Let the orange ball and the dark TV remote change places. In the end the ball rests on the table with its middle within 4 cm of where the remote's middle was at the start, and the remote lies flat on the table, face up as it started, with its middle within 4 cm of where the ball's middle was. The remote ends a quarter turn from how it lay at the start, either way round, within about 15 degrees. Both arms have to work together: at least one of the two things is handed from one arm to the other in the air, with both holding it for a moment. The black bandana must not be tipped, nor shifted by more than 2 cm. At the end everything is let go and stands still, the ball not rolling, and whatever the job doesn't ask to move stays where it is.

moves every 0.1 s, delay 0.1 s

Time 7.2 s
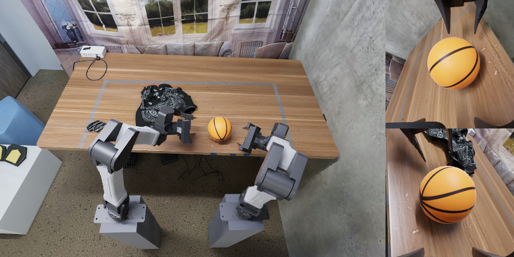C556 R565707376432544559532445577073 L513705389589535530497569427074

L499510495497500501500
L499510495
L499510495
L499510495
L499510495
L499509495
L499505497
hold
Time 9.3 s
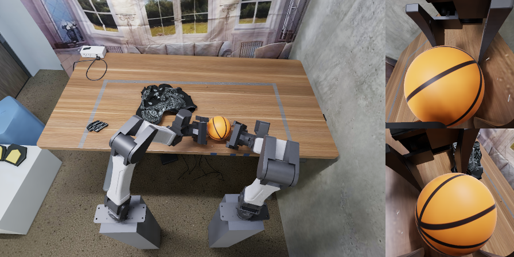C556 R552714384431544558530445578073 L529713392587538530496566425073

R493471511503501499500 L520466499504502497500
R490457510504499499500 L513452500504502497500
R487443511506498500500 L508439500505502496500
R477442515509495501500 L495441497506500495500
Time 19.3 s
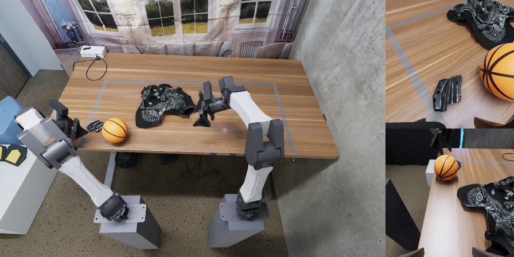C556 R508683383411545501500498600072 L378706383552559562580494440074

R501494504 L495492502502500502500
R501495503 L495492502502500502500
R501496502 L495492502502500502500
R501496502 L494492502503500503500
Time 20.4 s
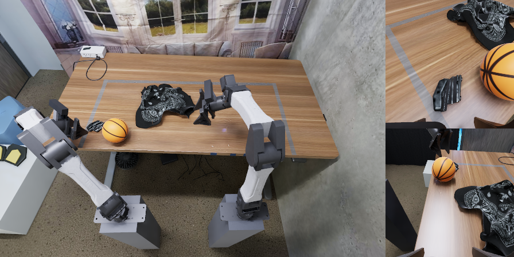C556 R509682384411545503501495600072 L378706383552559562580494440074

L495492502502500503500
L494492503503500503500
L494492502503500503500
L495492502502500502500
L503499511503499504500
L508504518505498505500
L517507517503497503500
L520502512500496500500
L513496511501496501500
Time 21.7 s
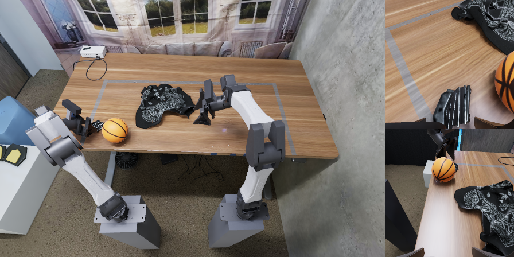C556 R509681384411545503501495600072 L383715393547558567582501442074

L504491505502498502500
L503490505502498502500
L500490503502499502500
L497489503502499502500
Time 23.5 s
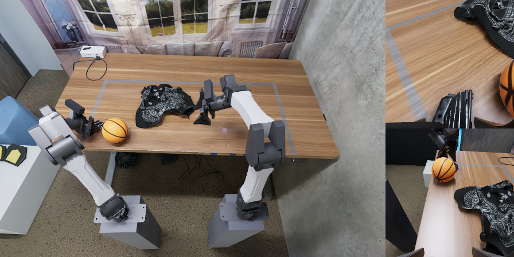C556 R509681384411545503501495600072 L385716395545558568583501444074

L498492501
L499496500
hold
hold
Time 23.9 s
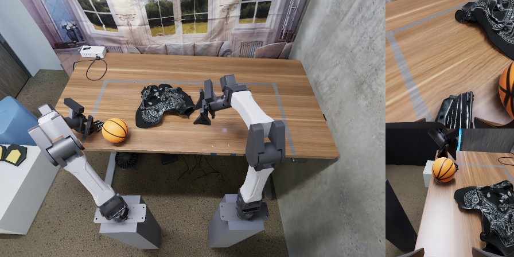C556 R509681384411545503501495600072 L384714395544558569583504444074

L501509498497500498500
L503520496495500496500
L503524496495500495500
L504527495494500495500
L504529495494500494500
L504527495494500495500
L504525495495500495500
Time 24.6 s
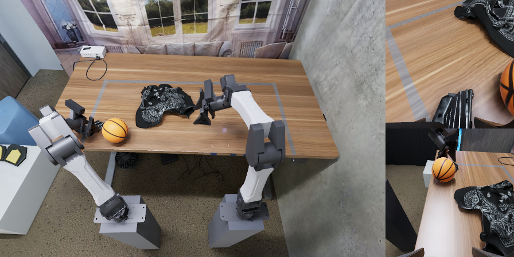C556 R509681384411545503501495600072 L385717394545558568583501444074

L504523495495500495500
L504522495495500495474
L503521496495500496474
L503519496496500496486
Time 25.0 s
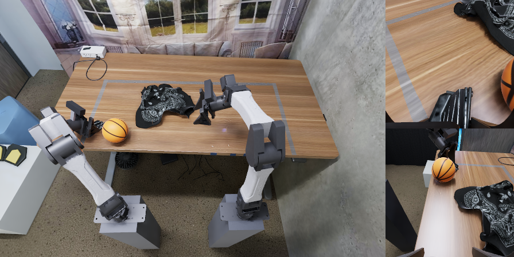C556 R509681384411545503501495600072 L385719394546559567583499444061

L503518496496500496488
L502512497497500497488
L501506498498500498488
L500489499502500501490
L500471499505500505490
L501448505509501508490
L500428515513503510490
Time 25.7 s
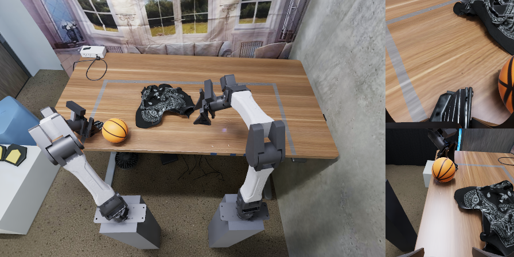C556 R509681384411545503501495600072 L385717393544559567583501445061

L512426520512505508490
L523430524510508506490
L536435524507510503490
L544437523506511502490
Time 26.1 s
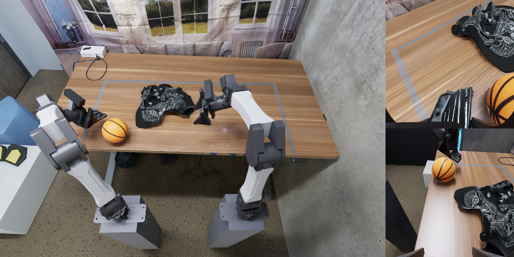C556 R509681384411545503501495600072 L390699397544558569580510441061

L548437519506512502490
L550437515505512501490
L550437509505511501490
L550438506506511501490
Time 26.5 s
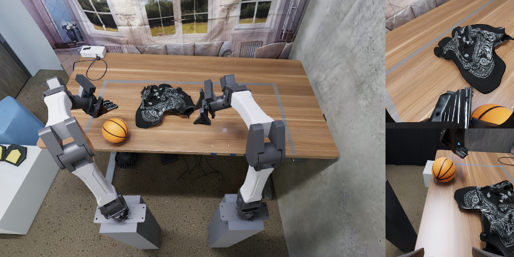C556 R509681384411545503501495600072 L407684400553558562572509431061

L546446500506510501490
L542453498506509501490
L537460496505508501490
L537466496504508500490
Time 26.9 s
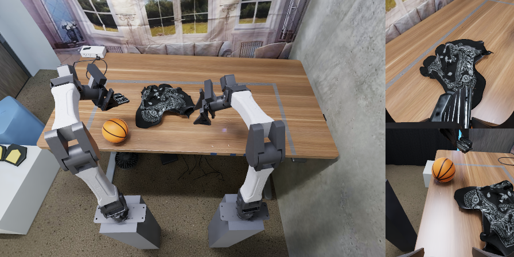C556 R509681384411545503501495600072 L423672399559558556563510423061

L539469496504509500490
L537471497504508500490
L539478496504509499490
L540485495503509499490
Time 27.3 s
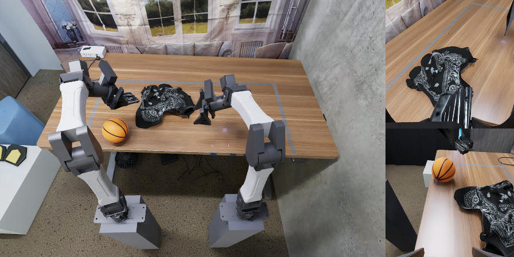C556 R509681384411545503501495600072 L435668397564558550556509418061

L539491494501509499490
L541498494500509498490
L542504495499509498490
L540505495499509498490
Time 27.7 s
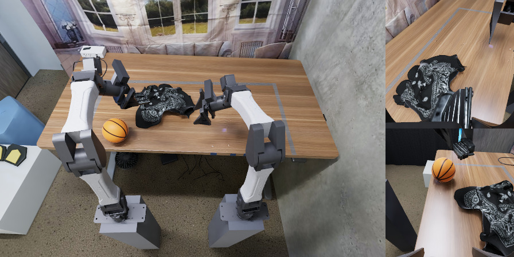C556 R509681384411545503501495600072 L448667395569558543547509412061

L540507494500509499490
L540509494500509499490
L541512492499509499490
L528507494500506498490
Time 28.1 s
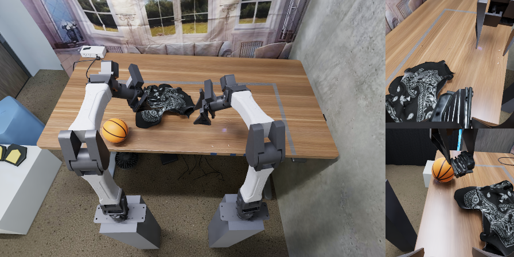C556 R509681384411545503501495600072 L461672394573559535538508408061

L527507492500506498490
L530508489500506498490
L535510486500508498490
L529507487499507498490
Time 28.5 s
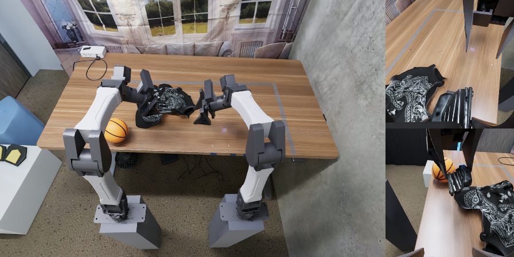C556 R509681384411545503501495600072 L471677392575559529531507405061

L524505488499506498490
L520503490501505498490
L520503490501505499490
L519502489500505499490
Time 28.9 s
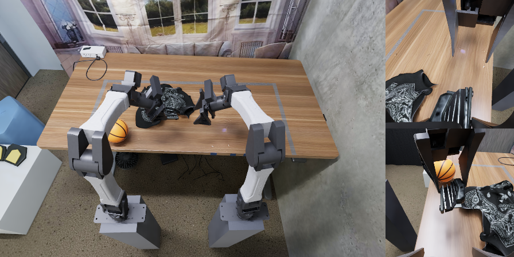C556 R509681384411545503501495600072 L478681388577559524525506403061

L515500492501504498490
L512499494501503498490
L511498495501503498490
L511497495501503498490
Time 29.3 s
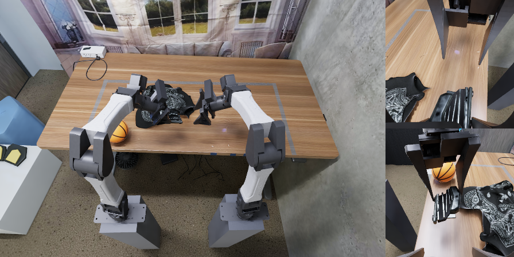C556 R509681384411545503501495600072 L482683385578560521522505403061

L511498495501503498490
L509497496
L506495499
L504494502
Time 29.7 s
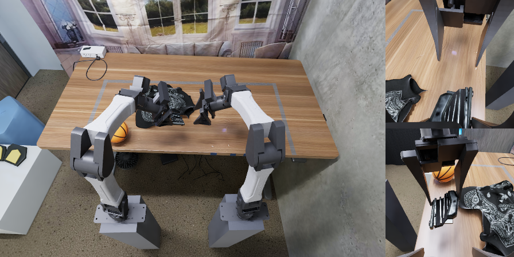C556 R509681384411545503501495600072 L485684384578559519520505402061

L503494503
L503494503
L504494503
L503494503
L503494503
L503494503
L504494503
L504494503
L503494503
L503494503
L503494503
L504494503
L503494503
R487503496498499496500 L502494502501501497490
R476506492497499493500 L501493501500501496490
R477507493497500493500 L501493501500501495490
R476508493497501494500 L502494501500502496490
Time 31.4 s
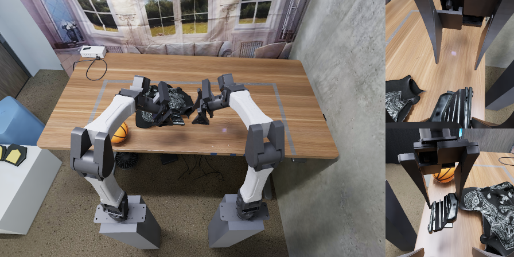C556 R505681384411546502500495600072 L485684384579559518520504402061

R480507497498502494500 L501495501500501497490
R485507496497503495500 L500495502501501497490
R485507495497502495500 L500495502
R486507497498503495500 L500495502
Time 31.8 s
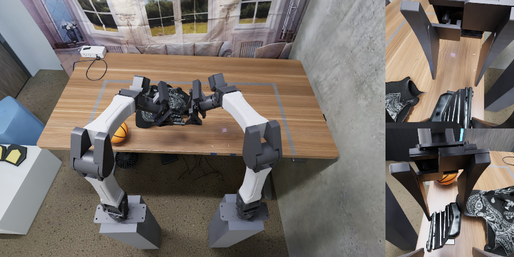C556 R499681383413549502500494600072 L485684384579558518519504402061

R487507498498503495500 L500496502
R488507497498503495500 L500496502
R490507498499503495500 L500496502
R489506499500503496500 L500496502
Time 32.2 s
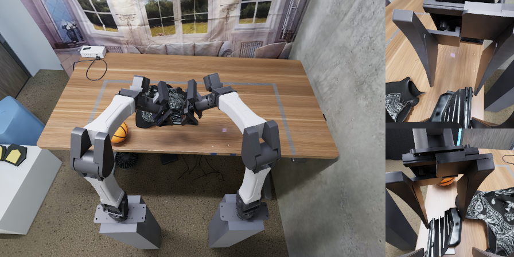C556 R495681384414550504501494600072 L485684384580558518519504402061

R489506498500502496500 L500496502
R490507497499502496500 L500496501
R492507497499502496500 L501497501
R495506497499502496500 L501497501
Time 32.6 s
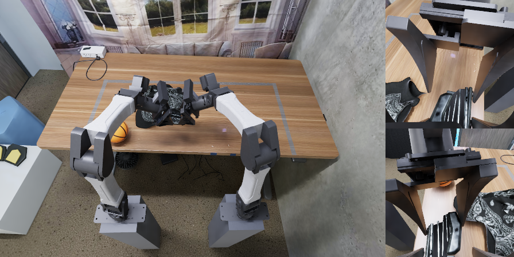C556 R493681384414551506503493600072 L485684384580557518519504402061

R497506497498501497500 L501497501
R497506497499501497500 L500497501
R497505497 L500497501
R497505497 L500497501
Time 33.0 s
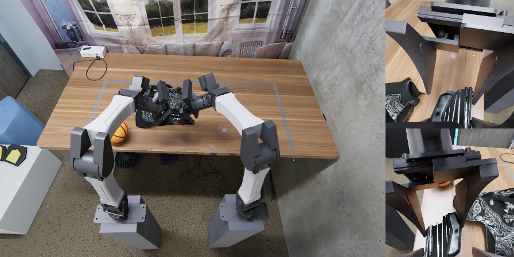C556 R492681384415552507504493600072 L485683384580557518519504402061

R497505497 L500498501
R497505496 L500498501
R496505496 L500498501
R496505496 L500498501
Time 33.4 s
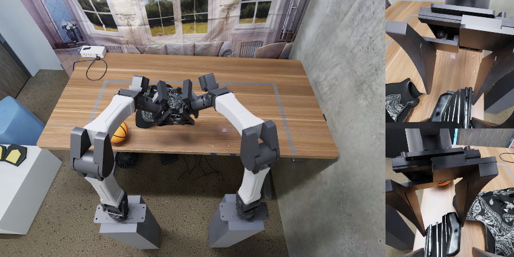C556 R493682384415552507504493600073 L485683384581556518519504402061

R497505496 L500498501
R497505496 L500498501
R497505496 L500498501
R497505496
R497505496
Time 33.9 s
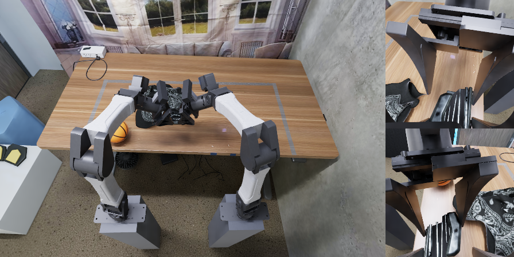C556 R492682384415553507504493600073 L485683384581556518519504402060

R497504497
R499504498
R500503499
R500503499
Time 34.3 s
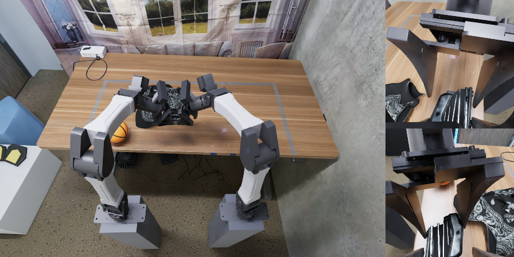C556 R492682384416554507504493600073 L485683384581556518519504402060

R500503499
R500503498
R500503498
R500503498
R500503498
R500503498
R500503498
R500503498
R500503498
R500502499
R500502499
R500502499
R500502499499500500467 L500499500
R500501499499500500467 L500499501
R501501500500500500480
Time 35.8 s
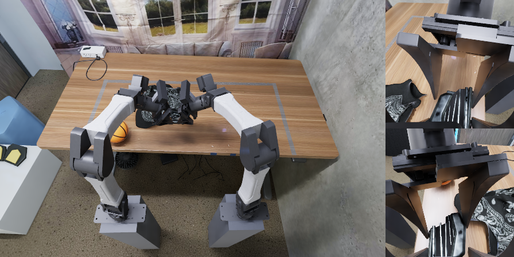C556 R491682383416554507504494600056 L485682385581556519519505402060

R502501502500500500488 L502500498
R502500502500500500488 L502500498
R502500502500500500488 L502500498
R502500502 L502499498
R502500502 L502499498
R502500502 L502499498499500500515
R502500502 L502499498499500500515
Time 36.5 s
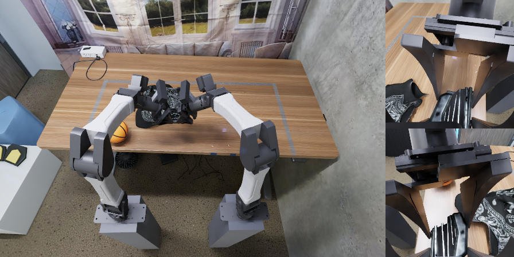C556 R491682383416554506504494600053 L485682385581556519519505402061

R502500502 L502499498499500500512
R501499502 L501503497
L491493496499500501500
R500499500 L482481496500499501500
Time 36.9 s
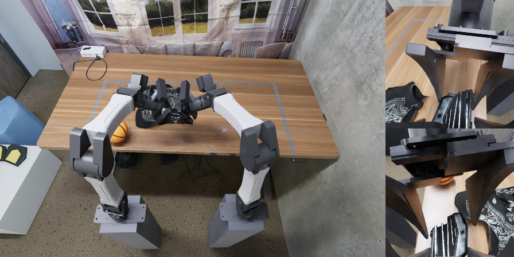C556 R491682383416554507504494600053 L485680385582555518518506402074

R499500500 L480478498
R514498499 L479487497502495501500
R529497497 L480499493498492501500
R528496498 L484508491495493502500
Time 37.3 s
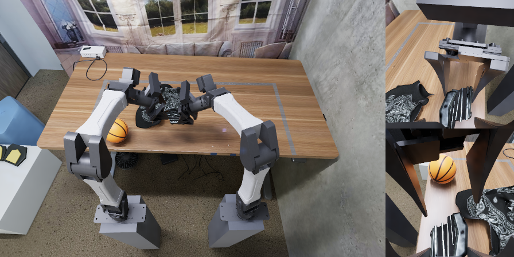C556 R493683382417556506504496600053 L480672385582553522521508403074

R527493501504503504490 L485519490493487502500
R524495499505505505490 L486526490491481501500
R528500497504508505490 L484530487488475501500
R532504499503512505490 L484530486487472501500
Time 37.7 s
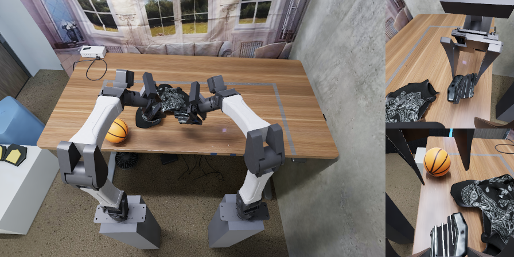C556 R503683384417555513510492599053 L477670385580550533531513406074

R532507498503514505490 L482532487486470501500
R532510497502516505490 L481534488485468500500
R533512496501518505490 L482535489485468500500
R534513497500519505490 L482535489486468500500
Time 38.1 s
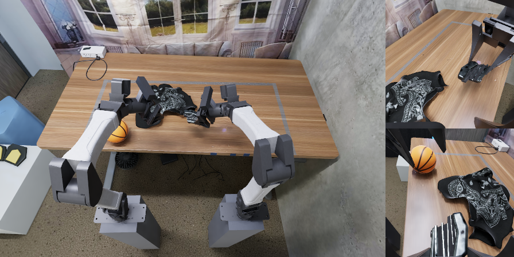C556 R512685385418549529524484596053 L472671383570549552555510417074

R534514498499519505490 L481535490487468500500
R534515498499519505490 L480534491488467500500
R534515498500519504490 L480534491489467500500
R535515498500520504490 L479534491489467500500
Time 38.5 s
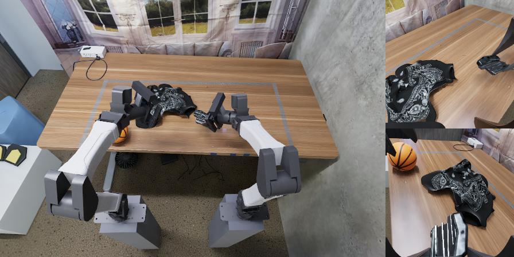C556 R523689385423544547543481588053 L468674382555550567575505434074

R535515499500520505490 L478534491490466500500
R535515500500520505490 L477534492490466500500
R534517499500519505490 L476533491491466500500
R533518498500519505490 L475533491492466500500
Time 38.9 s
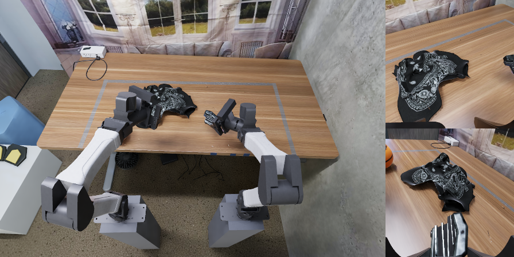C556 R533693386432538563560480577053 L465676381536552577590502457074

R527528496495516504490 L475536490491466501500
R522538495490513503490 L475539490490466502500
R514531496491508503490 L479535491491474502500
R511535496489506502490 L479532492492474502500
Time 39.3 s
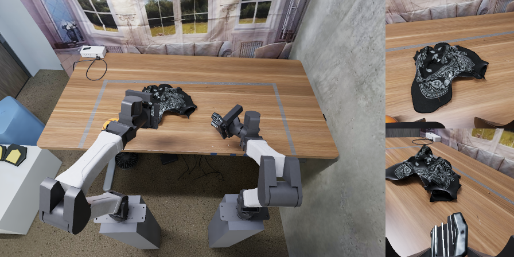C556 R540699386441537572571483568053 L460679380515554583598499483074

R508538494488505502490 L480530494492473502500
R507537497489504502490 L480531492492470502500
R506534499489503501490 L479528493494469501500
R505528498491502501490 L478522493496468501500
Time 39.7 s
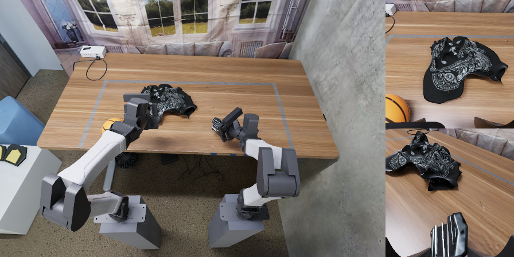C556 R541708385443543570574490567053 L456683379497558582600498505074

R504522496493501501490 L478519494497467501500
R503517497495501501490 L479517494498467501500
R502515497495501501490 L480514495500467501500
R502515496495501501490 L480513495500467501500
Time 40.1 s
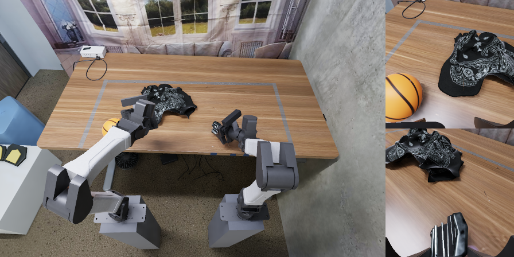C556 R542713384443547567574494567053 L451687376474561575594500533074

R502515496495501501490 L481513496501468501500
R502515496495501501490 L481512497502468501500
R502515496495501501490 L481512497502468502500
R502515496495501501490 L482512497503468502500
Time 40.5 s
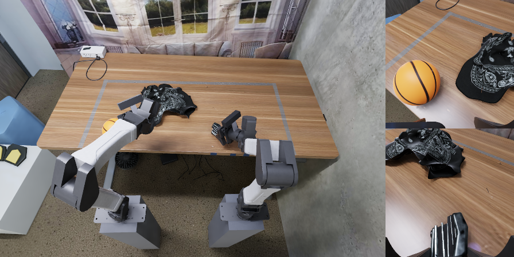C556 R542715384443549566574496567053 L446689374453564561581502559074

R502515496495501501490 L482512498504469502500
R502514496495501501490 L483514499505471501500
R502513496496501501490 L484517500506473501500
R502512496496501501490 L481528499504477503500
